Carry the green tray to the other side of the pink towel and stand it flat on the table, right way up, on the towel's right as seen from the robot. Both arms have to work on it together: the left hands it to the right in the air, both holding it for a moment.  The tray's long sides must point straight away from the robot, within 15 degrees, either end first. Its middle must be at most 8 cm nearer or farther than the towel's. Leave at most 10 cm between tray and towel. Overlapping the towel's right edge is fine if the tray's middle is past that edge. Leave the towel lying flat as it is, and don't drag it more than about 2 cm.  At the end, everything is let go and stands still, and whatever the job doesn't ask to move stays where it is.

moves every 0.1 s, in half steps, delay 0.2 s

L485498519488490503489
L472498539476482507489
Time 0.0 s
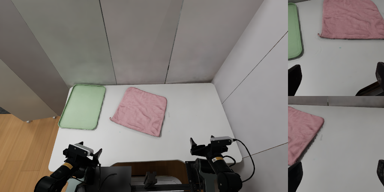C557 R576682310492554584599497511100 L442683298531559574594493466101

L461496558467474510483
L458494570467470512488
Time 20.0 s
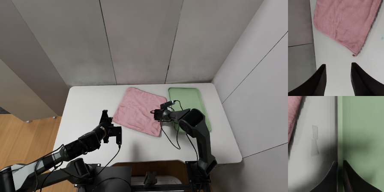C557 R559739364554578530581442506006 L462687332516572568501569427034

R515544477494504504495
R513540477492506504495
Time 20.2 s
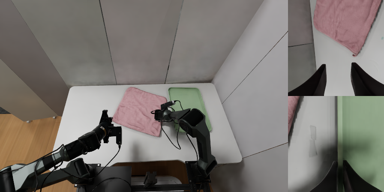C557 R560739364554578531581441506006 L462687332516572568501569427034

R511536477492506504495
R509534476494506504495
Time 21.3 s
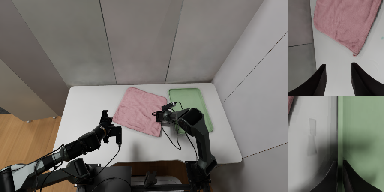C557 R561743363554578530580441508006 L462687332516572568501569427034

R500508490498506502494
R500508490498506502494
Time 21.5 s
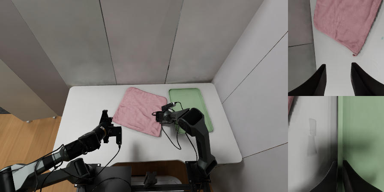C557 R561743363554578530580441508006 L462687332516572568501569427034

R500500494498506502517
R500492500498506502517
R490484500498504502514
R476482499496496500500
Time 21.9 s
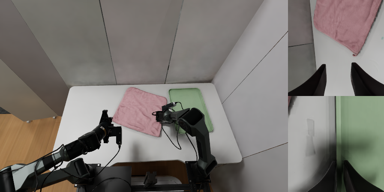C557 R562742363555578529581442505014 L462687332516572568501569427034

R456454498494492498500
R442424497494488496500
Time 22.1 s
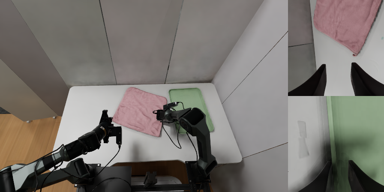C557 R563742362555579527582443501021 L462687332516572568501569427034

R447394487496488492500
R465372476499490488500
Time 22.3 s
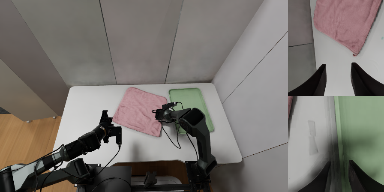C557 R560742362553581526584445500022 L462687332516572568501569427034

R487400479497492486500
R503434488497492486500
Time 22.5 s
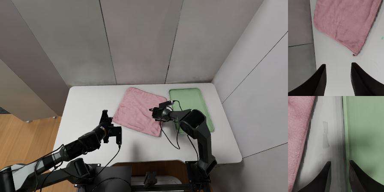C557 R553735361550583526585448502022 L462687332516572568501569427034

R510462495497492486500
R510468499497492488500
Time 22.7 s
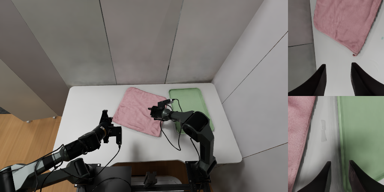C557 R551729359550582527585448502022 L462687332516572568501569427034

R510470499497492488500
R510470499497492488500
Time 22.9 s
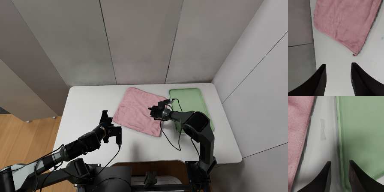C557 R551728359550582526585447502022 L462687332516572568501569427034

R508474500499494488500
R506482502500496492500
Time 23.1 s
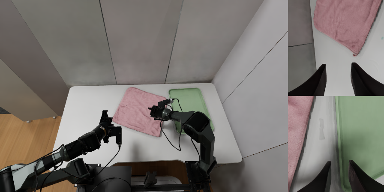C557 R551727359551582526584446503022 L462687332516572568501569427034

R504490502
R502494504
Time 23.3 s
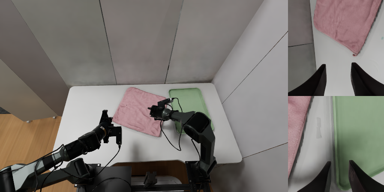C557 R551725358553581526583444505022 L462687332516572568501569427034

hold
hold
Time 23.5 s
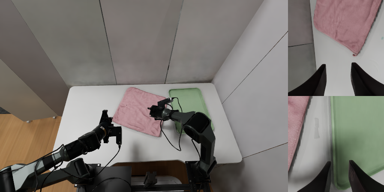C557 R552724359554580527582443505022 L462687332516572568501569427034

hold
hold
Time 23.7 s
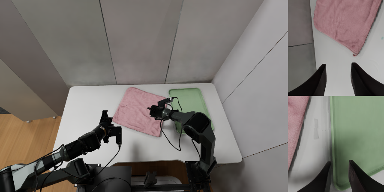C557 R552724359554580527582443505022 L462687332516572568501569427034

hold
hold
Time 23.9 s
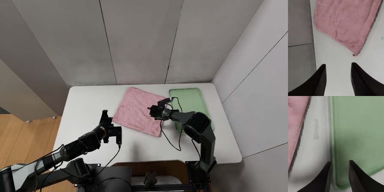C557 R552724359554580527582443505022 L462687332516572568501569427034

hold
hold
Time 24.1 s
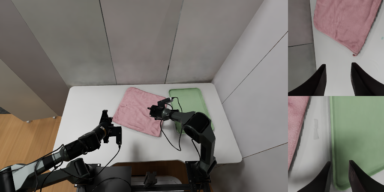C557 R552724359554580527582443505022 L462687332516572568501569427034

hold
hold
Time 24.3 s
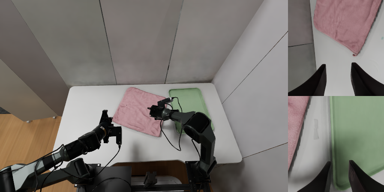C557 R552724359554580527582443505022 L462687332516572568501569427034

hold
hold
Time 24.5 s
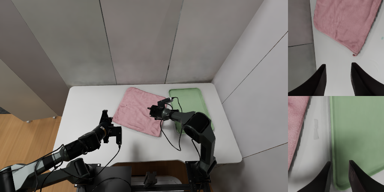C557 R552724359554580527582443505022 L462687332516572568501569427034

hold
hold
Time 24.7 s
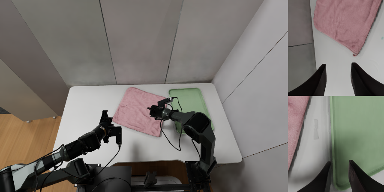C557 R552724359554580527582443505022 L462687332516572568501569427034

done
